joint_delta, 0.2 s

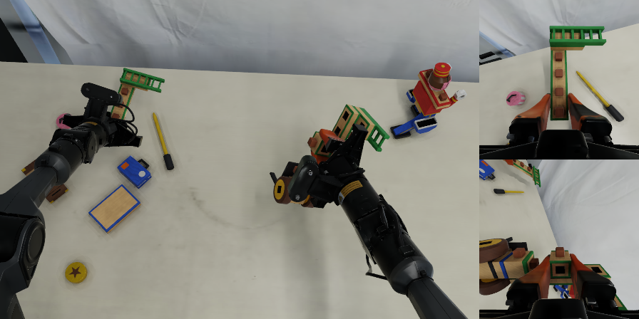R joints 9 84 -46 -17 -7 -45, 402 -171 245, 86 28 -42, 50 -33 80, 31. L joints -7 118 -74 0 11 11, 522 262 89, 66 -2 -75, -21 -96 -16, 31. Camera -17 -42 989, 46 2 -89, 4 -100 0

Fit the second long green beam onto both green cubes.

R510505481558576468469 L458454555555404380469
